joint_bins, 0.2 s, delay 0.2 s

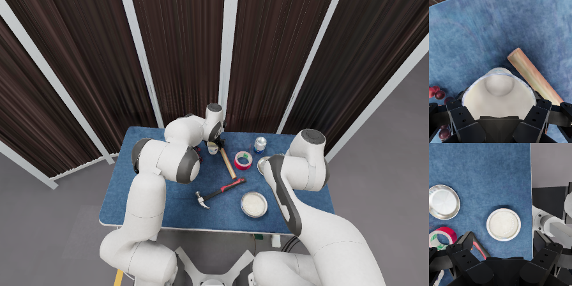R joints -1 -42 1 -154 0 113 46, 326 -251 302, 0 0 -100, -100 2 0, 85. L joints -14 38 -3 -100 3 137 -46, 640 63 53, 0 0 -100, -30 -96 0, 72. Camera -94 16 1158, 57 3 -82, 9 -100 3

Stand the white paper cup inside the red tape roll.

128 128 128 128 128 128 128 255 128 125 128 128 128 125 128 204
